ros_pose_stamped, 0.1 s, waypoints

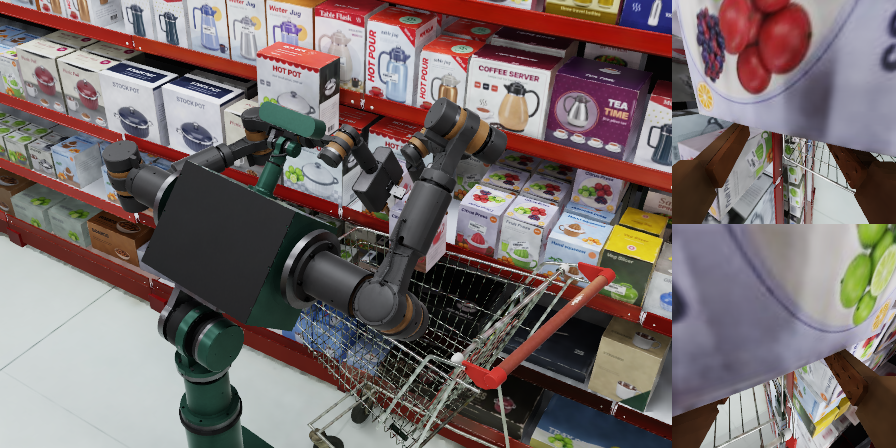R 636 -188 183, 49 -3 -87, 87 10 48, 50. L 627 -57 180, 46 -19 -87, -89 -10 -45, 51. Base. Head 0 30. Camera -731 -982 1237, 64 53 -56, 64 -77 0
right_pose: {position: {x: 0.6357, y: -0.1881, z: 0.1828}, orientation: {x: 0.652, y: 0.714, z: 0.158, w: 0.198}}
right_gripper: {position: 0.0500}
left_pose: {position: {x: 0.6270, y: -0.0567, z: 0.1803}, orientation: {x: -0.701, y: 0.665, z: -0.241, w: 0.094}}
left_gripper: {position: 0.0510}
base: {forward: 0.0000, left: 0.0000, turn_left: 0.000}
head: {pan: 0.000, tilt: 0.521}

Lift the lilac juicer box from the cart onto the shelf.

right_pose: {position: {x: 0.6604, y: -0.1722, z: 0.2251}, orientation: {x: 0.654, y: 0.711, z: 0.162, w: 0.199}}
right_gripper: {position: 0.0502}
left_pose: {position: {x: 0.6522, y: -0.0409, z: 0.2230}, orientation: {x: -0.700, y: 0.664, z: -0.245, w: 0.099}}
left_gripper: {position: 0.0504}
base: {forward: 0.0000, left: 0.0001, turn_left: 0.000}
head: {pan: 0.000, tilt: 0.524}
